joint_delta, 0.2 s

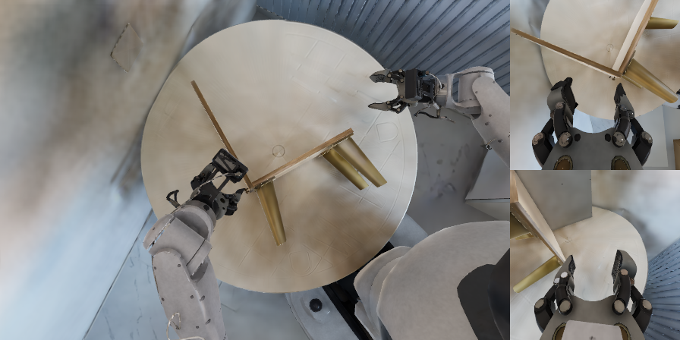R joints -96 -63 101 -94 -75 -57 1, 407 -236 178, 63 74 -25, 76 -64 2, 70. L joints 58 -48 -75 -105 24 -50 -80, 435 200 289, 25 -53 -81, -96 -27 -11, 71. Camera 351 180 1194, 7 -5 -100, -60 -80 0

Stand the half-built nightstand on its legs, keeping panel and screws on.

R530565412571435498340499 L418508597495456506461499
